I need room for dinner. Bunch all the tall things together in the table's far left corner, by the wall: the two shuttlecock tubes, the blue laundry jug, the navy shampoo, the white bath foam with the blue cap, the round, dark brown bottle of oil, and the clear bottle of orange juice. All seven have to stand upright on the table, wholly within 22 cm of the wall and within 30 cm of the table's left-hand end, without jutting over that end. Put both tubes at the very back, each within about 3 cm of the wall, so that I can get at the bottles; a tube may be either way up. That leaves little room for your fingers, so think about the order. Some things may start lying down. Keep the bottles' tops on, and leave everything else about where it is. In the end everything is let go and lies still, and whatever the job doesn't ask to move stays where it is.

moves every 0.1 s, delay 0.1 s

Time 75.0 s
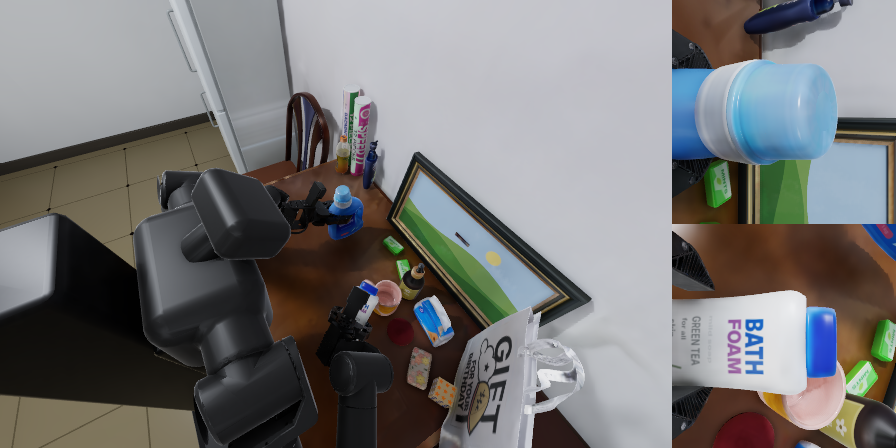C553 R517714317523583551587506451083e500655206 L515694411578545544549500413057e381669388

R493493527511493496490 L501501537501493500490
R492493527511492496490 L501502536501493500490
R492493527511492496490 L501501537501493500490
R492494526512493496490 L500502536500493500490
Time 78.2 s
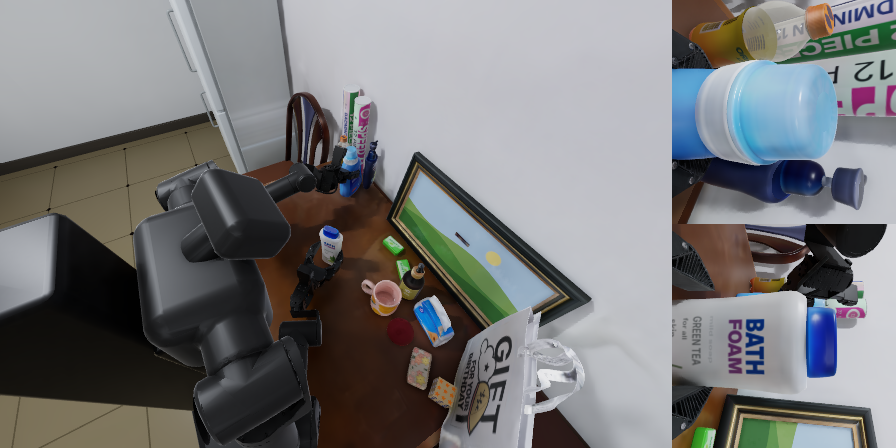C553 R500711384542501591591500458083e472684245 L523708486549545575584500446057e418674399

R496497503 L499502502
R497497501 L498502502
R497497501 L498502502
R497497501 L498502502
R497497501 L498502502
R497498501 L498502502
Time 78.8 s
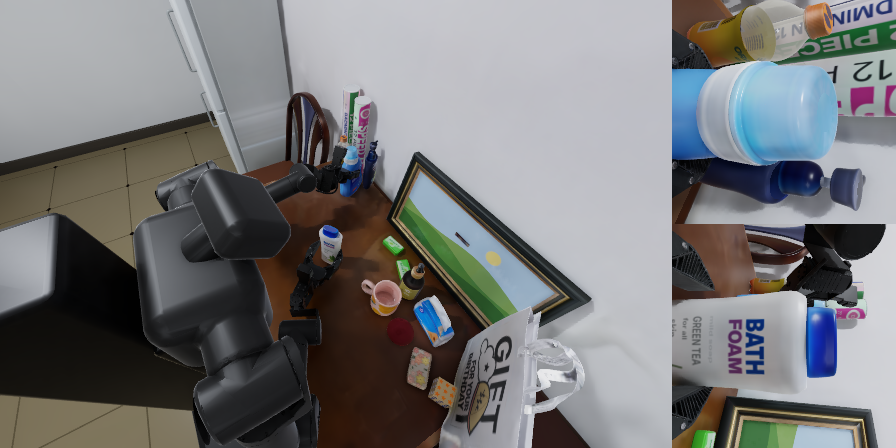C553 R500711384542501591591500458083e472684246 L524708486549545575584499446057e418674399

R498498501 L498501501
L498501501
L499501501
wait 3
R500503500
R501505500
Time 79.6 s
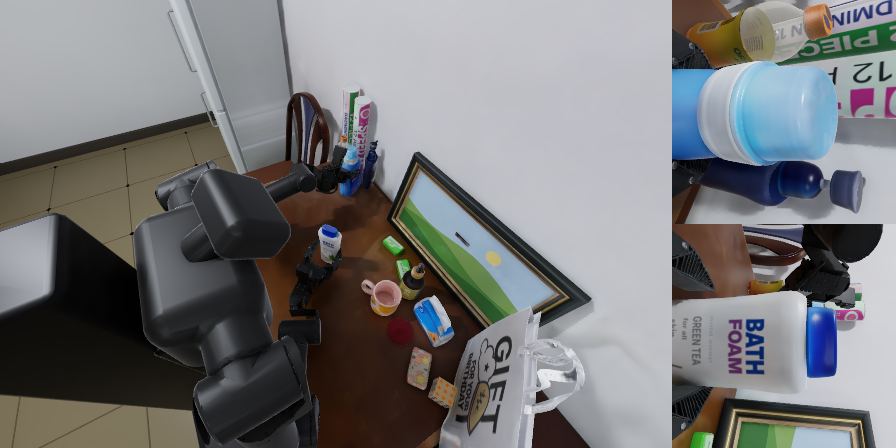C553 R499711384542500591591500458083e472684247 L523708487549545575584500446057e418674399

R501506500
R500505500
R500504500e510500502
R500504500e512500502
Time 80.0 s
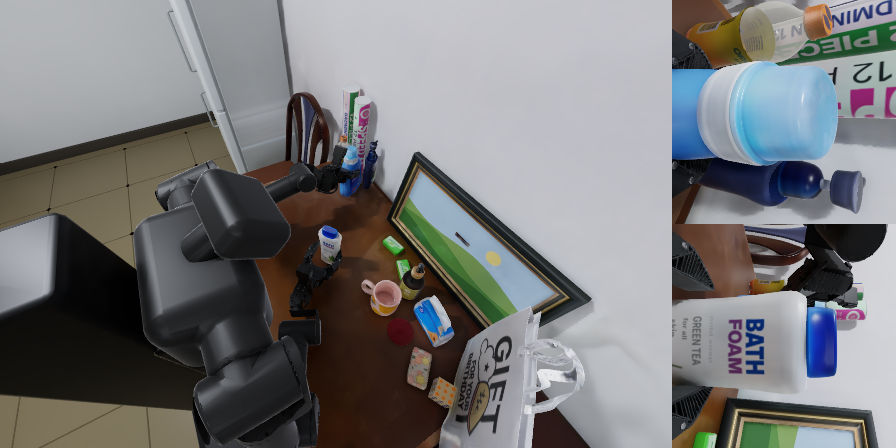C553 R499712384542500591591500458083e472684247 L523708487548545575584500446057e418674399

R501504500
R501505499
R501506499
R501505499
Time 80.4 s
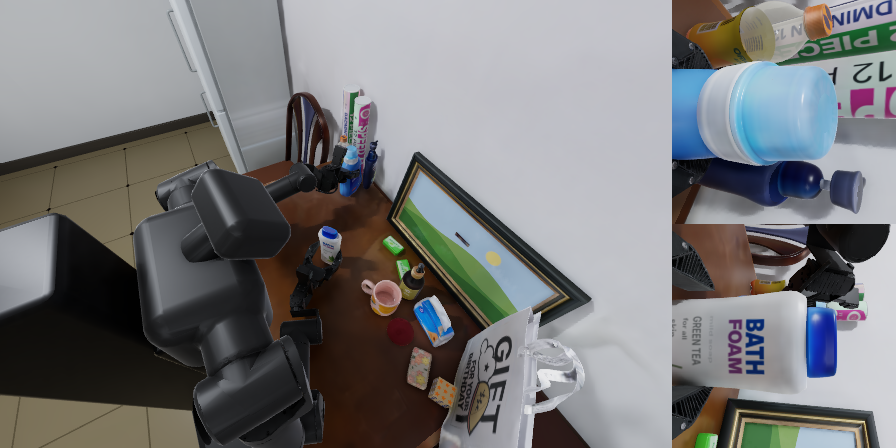C553 R499713385542500591591500458083e475685248 L523708487548545575584500446057e418674399

R500505500
R500504500e508500503
R500505500e510500503
R500505500
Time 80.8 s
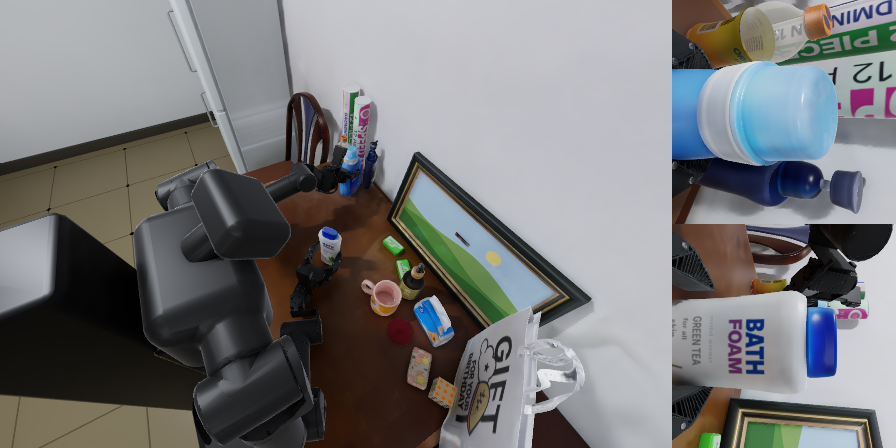C553 R499714385542500591591501458083e475685249 L523708487548545575584500446057e418674399

R501507499
R501508498
R501509498
R500500500500500500490
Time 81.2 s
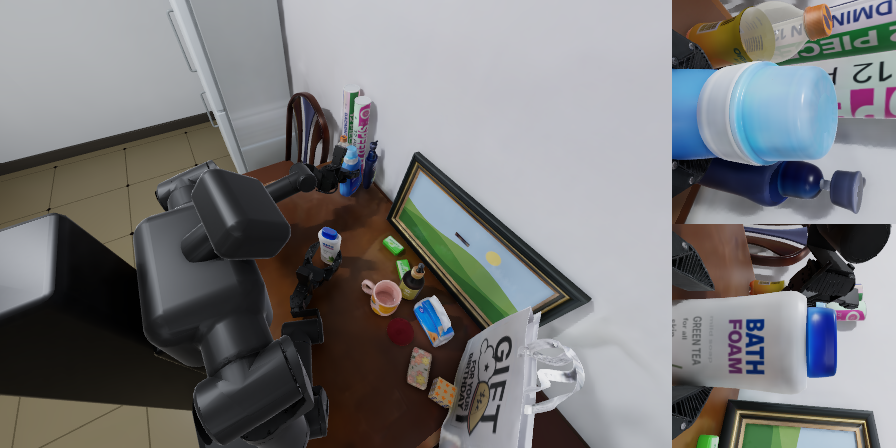C553 R499714385542499591591501458083e477685250 L523708487548545575584500446057e418674399

hold
hold
hold
hold
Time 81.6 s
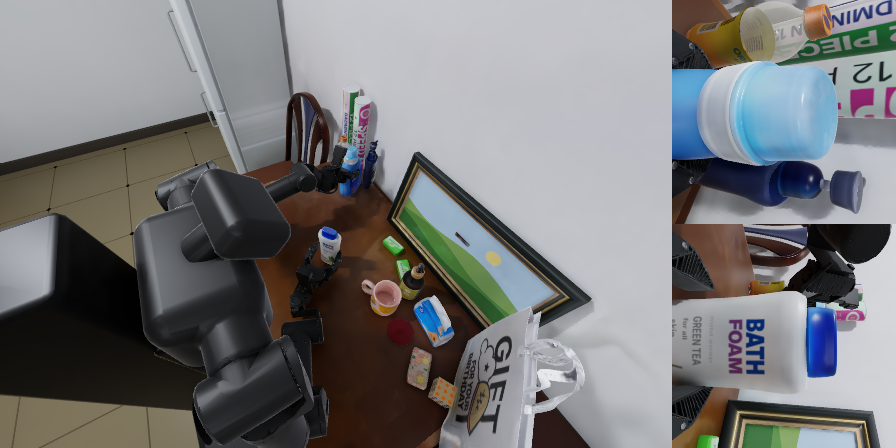C553 R499714385542499591591501458083e477685250 L523708487548545575584500446057e418674399

R501501499500500500514 L500501500500500501514
R500501499500500500512 L500501500500500501512
R500501499500500500510 L500500500500500500510
R500504499 L500503497
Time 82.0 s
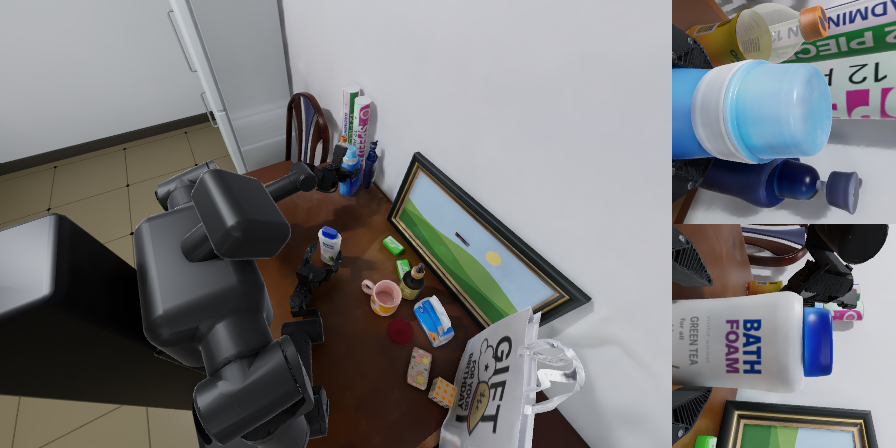C553 R499713385542498591591501458092e477685250 L523707488548544576584501446066e418673399

R500503499 L500504497
R500503499 L500503498
R500502500 L501501498
R496502490 L496497491
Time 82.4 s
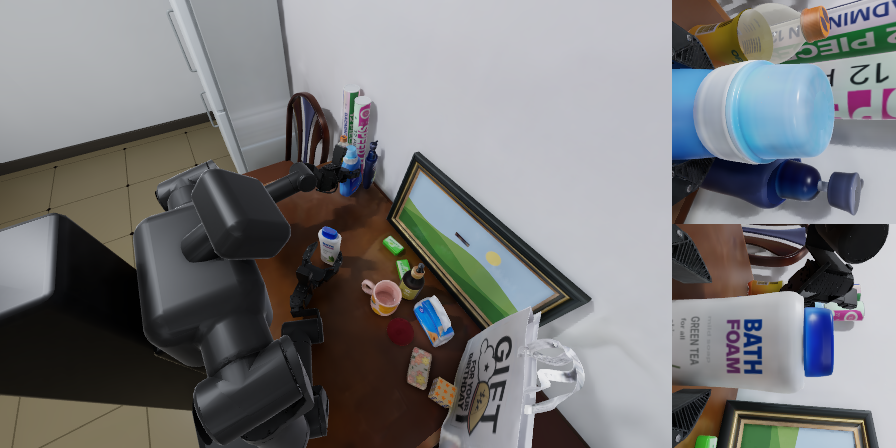C553 R499714385542498591591501458094e477685250 L523708487548545575584500446067e418673399

R491502480 L490492484
R487502473 L487489479
R485500472 L485488478
R488499471 L485488477
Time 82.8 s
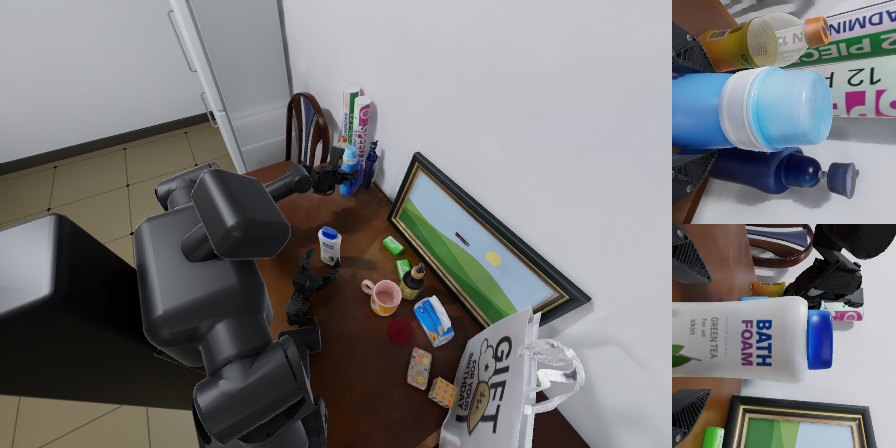C553 R496714377542498591591500458094e476683243 L520705481548545575584500446067e413675397

R491499470 L485488478501501500500
R500496470499501501500 L486489476501505499500
R507494471498501502500 L486491475500507500500
R515492473498502502500 L486494474500510500500
